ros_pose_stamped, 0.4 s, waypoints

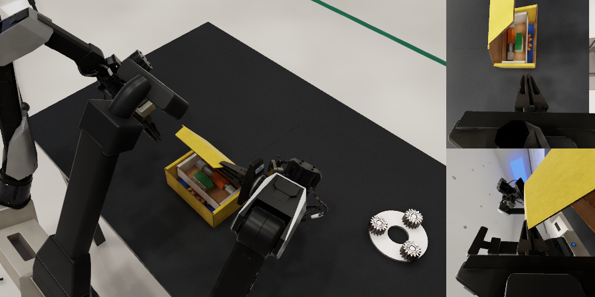R 320 -74 188, -15 99 4, -31 -1 -95, 3. L 285 132 147, 15 -66 -74, -98 -1 -19, 0. Camera -106 -516 964, 45 47 -76, 72 -69 0
right_pose: {position: {x: 0.3198, y: -0.0741, z: 0.1880}, orientation: {x: -0.690, y: 0.053, z: 0.166, w: 0.702}}
right_gripper: {position: 0.0026}
left_pose: {position: {x: 0.2853, y: 0.1323, z: 0.1467}, orientation: {x: 0.636, y: -0.681, z: 0.314, w: 0.184}}
left_gripper: {position: 0.0000}

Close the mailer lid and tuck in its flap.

right_pose: {position: {x: 0.3161, y: -0.0740, z: 0.1886}, orientation: {x: -0.698, y: 0.005, z: 0.113, w: 0.707}}
right_gripper: {position: 0.0000}
left_pose: {position: {x: 0.2855, y: 0.1324, z: 0.1466}, orientation: {x: 0.636, y: -0.681, z: 0.314, w: 0.184}}
